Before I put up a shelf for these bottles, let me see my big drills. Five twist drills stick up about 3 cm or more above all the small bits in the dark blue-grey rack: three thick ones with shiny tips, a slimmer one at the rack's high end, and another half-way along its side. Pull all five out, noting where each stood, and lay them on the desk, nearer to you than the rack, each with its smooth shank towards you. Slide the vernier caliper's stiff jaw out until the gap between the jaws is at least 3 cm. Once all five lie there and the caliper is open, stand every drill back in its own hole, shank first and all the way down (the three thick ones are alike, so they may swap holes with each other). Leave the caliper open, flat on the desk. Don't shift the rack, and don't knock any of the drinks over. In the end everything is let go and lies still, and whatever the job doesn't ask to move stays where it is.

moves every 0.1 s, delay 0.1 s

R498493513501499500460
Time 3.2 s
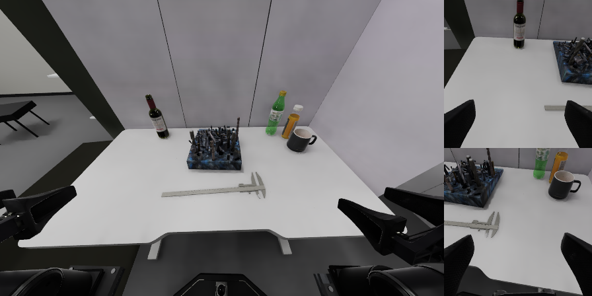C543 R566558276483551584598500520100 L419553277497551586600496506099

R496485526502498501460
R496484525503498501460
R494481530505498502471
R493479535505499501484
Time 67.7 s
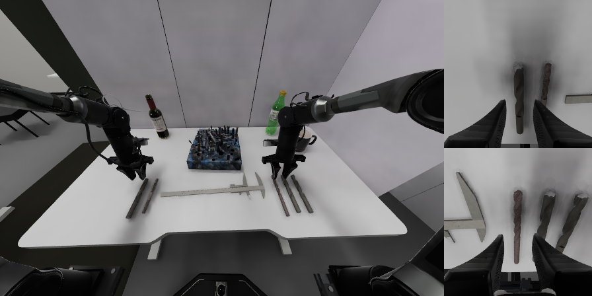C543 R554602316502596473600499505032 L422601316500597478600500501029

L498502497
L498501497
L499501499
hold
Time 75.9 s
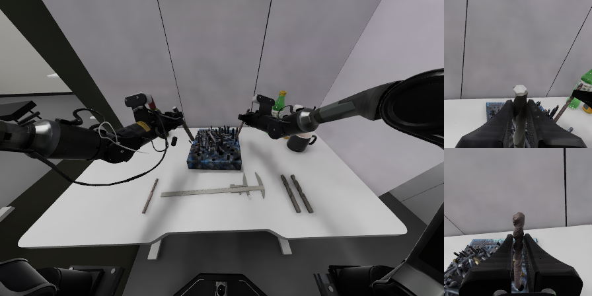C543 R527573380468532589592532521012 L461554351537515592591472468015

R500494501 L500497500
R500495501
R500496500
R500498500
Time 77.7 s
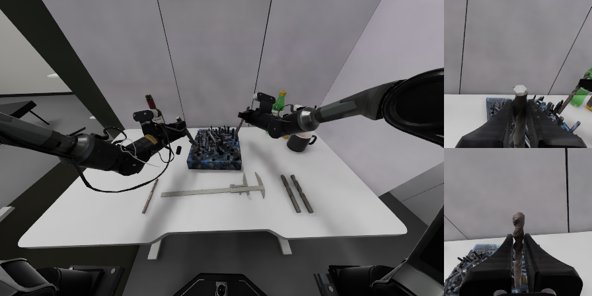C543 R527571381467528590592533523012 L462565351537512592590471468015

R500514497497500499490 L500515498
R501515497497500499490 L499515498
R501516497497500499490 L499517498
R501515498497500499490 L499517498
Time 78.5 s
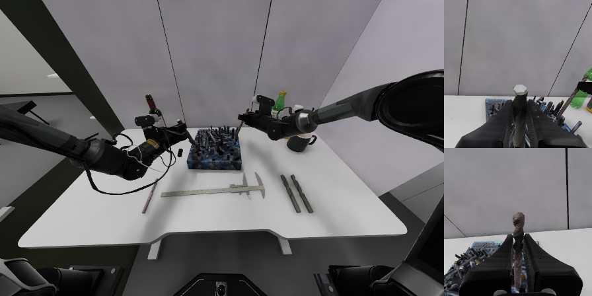C543 R526574381467529590592533523012 L462566351537507593590471467015

R501512497 L499523498494501502490
R501511497 L499523497494501502490
R501511498 L499523497494500502490
R501511498 L500523497494500503490
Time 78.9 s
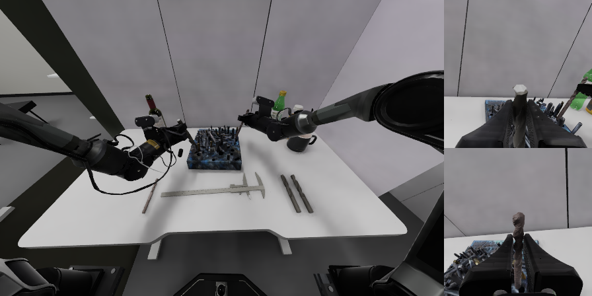C543 R527574381467529590592533523012 L462566352537507593590471466015

R500509498 L499523497493500503490
R500506499 L499523497493501502490
R500503499 L499522497493501502490
R500503499 L499522497494500502490
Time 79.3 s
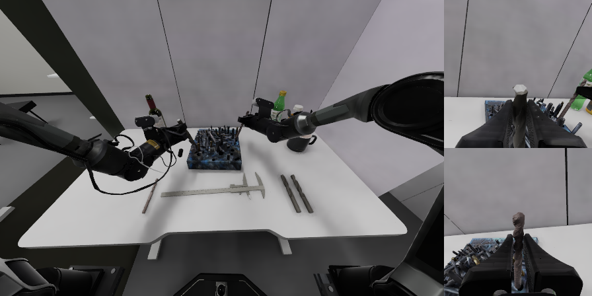C543 R527576380468530590592533522012 L462566352537506593590471466015

R500503500 L500522497494500503490
R501503500 L499522497493500503490
R501503500 L499522497493501503490
R500503499 L499522497493501503490
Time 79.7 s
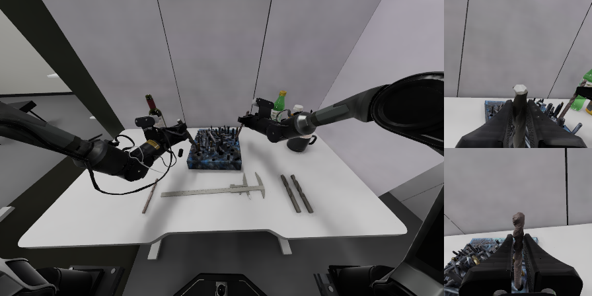C543 R527576380468530590592533522012 L462566352537506593590471466015

R500502499 L499521497493500502490
R500503500 L500521497493500502490
R500502500 L499521497493500503490
R500502499 L499521497493501503490
R500502500 L499521497493501503490
L499521497493500502490
L500519497494500502490
L499519497494500502490
L499520497494501503490
L499520497494501503490
L499520497494500503490
L500520497494500503490
R502502500 L501515495496501504490
R504503500499501499490 L502510493498502505490
R504503500 L503506492501502507490
R504504501500501498490 L504501490503502507490
R502504500501499496490 L505493490505502507490
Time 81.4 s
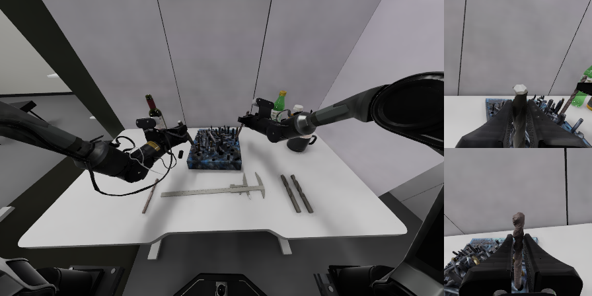C543 R527576380468530590592533522012 L462571350538511592591476466015

R500504499502498494490 L506477493510503504490
R496505497504496491490 L504480494509502502490
R493506496505495489490 L502483497508501500490
R491508494505494488490 L501485498507501498490
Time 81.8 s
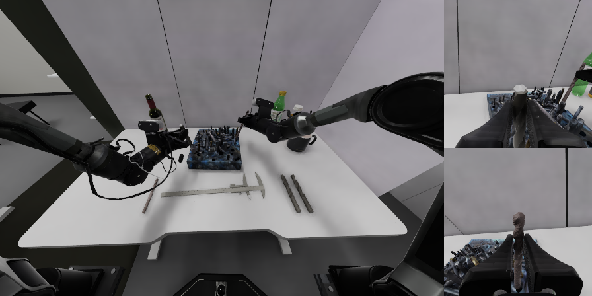C543 R526575381467528590593529524011 L464570348539510592591481463015

R490510493505494487490 L501487499507501498490
R489513492504494487490 L501489500507500498490
R488515492503494487490 L501490500506500498490
R491516493501495489490 L501490499505500498490
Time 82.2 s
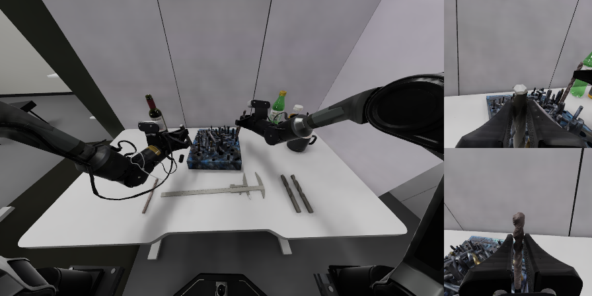C543 R523574380465524590593516532011 L464570348539508592591482463015

R492518493500496490490 L501490499505501498490
R493520493499496491490 L501490499505501499490
R493522492499496490490 L501490499505501499490
R495522493498497492490 L500490499505500499490
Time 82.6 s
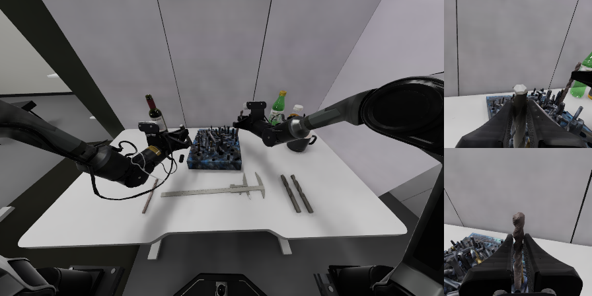C543 R520574379463523590593508536011 L464570348539508592591482463015

R495524493497497492490 L501490499505500498490
R495526493497497492490 L501491499504500498490
R496527493496497492490 L501491500504500498490
R498527493495498494490 L501491500504500499490
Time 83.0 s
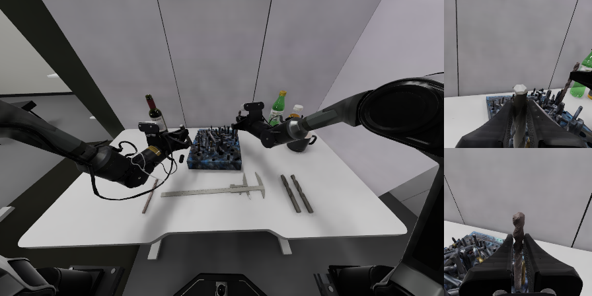C543 R518574378462521590592503538011 L464570348539508592591482463015

R500527494494499495490 L500492500504500499490
R501527494494499495490 L500492500504500498490
R501527494494499495490 L500492500504500498490
R501527494494499495490 L500492500504500498490
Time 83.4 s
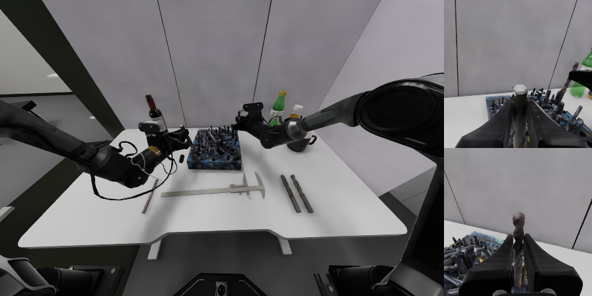C543 R518574378462520590592503539011 L464570348539508592591482462015

R501527494494499495490 L500492500504500498490
R501527494494499495490 L500492500504500498490
R501527494493499495490 L500493500504500498490
R501527494493499495490 L500493500503500498490
R501527494493499495490 L500494500503500499490
R501527494493499495490 L500494500503500499490
R501527494493499495490 L500495500503500499490
R501527494493499495490 L500495500503500499490
R501527494493499495490 L500495500503500499490
R501527494493499495490 L500495500503500499490
R501527494493499495490 L500495500503500499490
R501527494493499495490 L500495500503500499490
R501527494493499495490 L500495500503500499490
R501527494493499495490 L500495500503500498490
R501527494494499495490 L500494500503500498490
R501527494493499495490 L500495500503500499490
R501527494493499495490 L499495500503500499490
R501527494493499495490 L500495500503500499490
R501527494493499495490 L499495500503500499490
R501527494493499495490 L500494500503500499490
R501514493493499495490 L505493503501502505490
R501501493493499495490 L511491505499503511490
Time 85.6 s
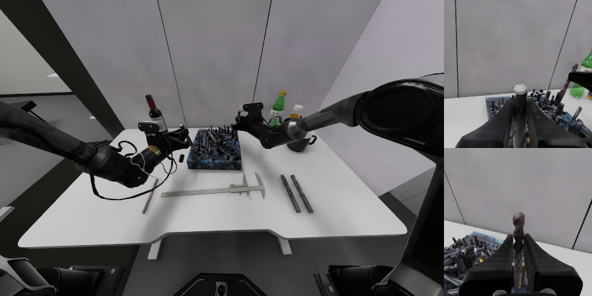C543 R518574378462520590592503539012 L464569348540506592591483462015

R504494495491501497490 L515494508496504516490
R506488499489502500490 L518507509489504521490
R509490505487505505490 L518527509480504524490
R512490510486507510490 L518539508475504526490
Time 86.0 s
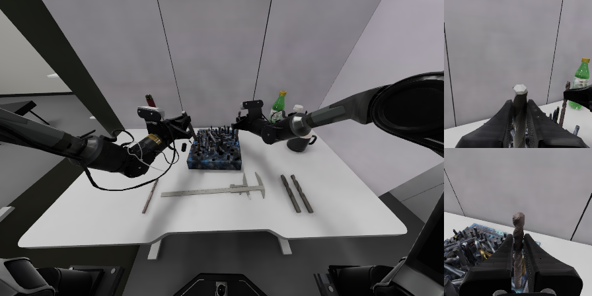C543 R519575378463532587593505537012 L470557351543501590590498457015

R512491511486508511490 L512542505476503521490
R511492510487508510490 L507542501478502517490
R507494506493505506490 L502541499480501512490
R504495503497502504490 L500540498482501510490
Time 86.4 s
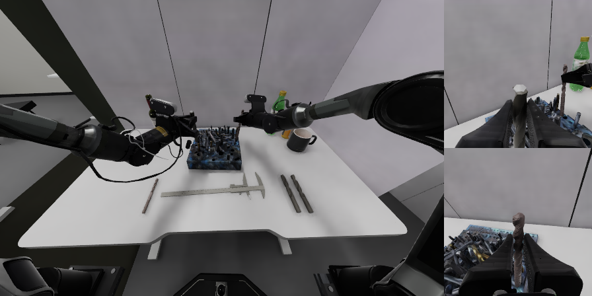C543 R523575381467542585594519527012 L473559353545512589589506454015

R502496502 L499539497483500509490
R501497501 L499540497483500509490
R500498501 L499542497483500509490
R499500501 L499544497483500509490
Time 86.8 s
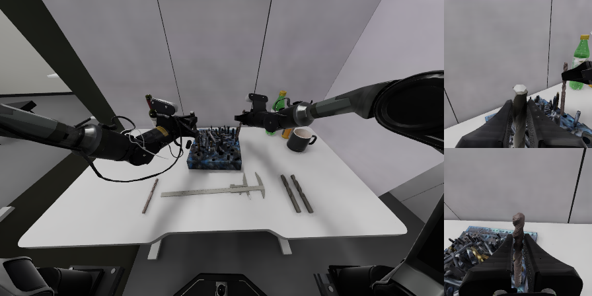C543 R523575381467542585594522526012 L473559353545512589589506454015

R499502501 L499545497483500509490
R499503501 L499546497482500509490
R500504501 L499546497482500508490
R500505500 L499546496482500508490
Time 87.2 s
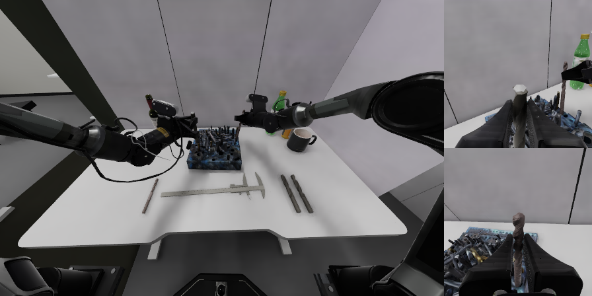C543 R523576382467541585594522526012 L474561354545512589589507454015

R499506499501500498490 L498546496483500508490
R499506499 L498546496483500508490
R499507498503498497490 L497546495482500508490
R498508497504497496490 L496547495482499507490
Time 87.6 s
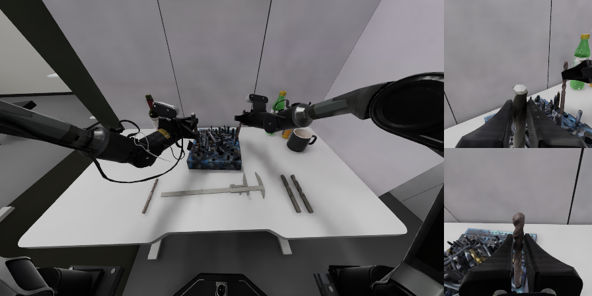C543 R524578382468542585594522525012 L474561354545511589589507454015

R496502496506496496490 L495547495483499506490
R495501495507496495490 L494548495483499505490
R494503494508495494490 L493548495483499505490
R493504493509495493490 L493548495483498504490
